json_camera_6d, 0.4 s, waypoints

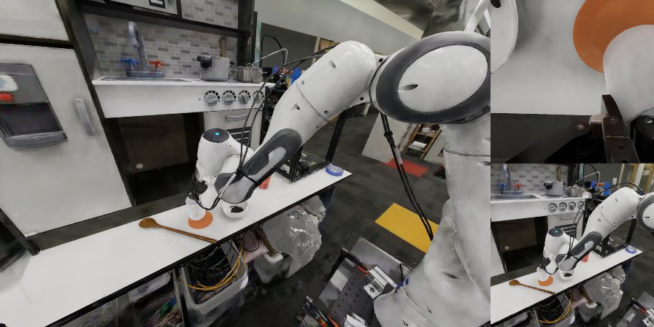R -175 150 684, -29 66 69, -82 21 -54, 8. Camera 558, 5 -88 -48
{"arm": {"position": [-0.175, 0.150, 0.684], "rotation": [0.503, 0.720, -0.478, -0.816, 0.213, -0.538], "gripper": 0.008}}

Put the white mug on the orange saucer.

{"arm": {"position": [-0.159, 0.154, 0.677], "rotation": [0.494, 0.735, -0.465, -0.815, 0.204, -0.542], "gripper": 0.000}}
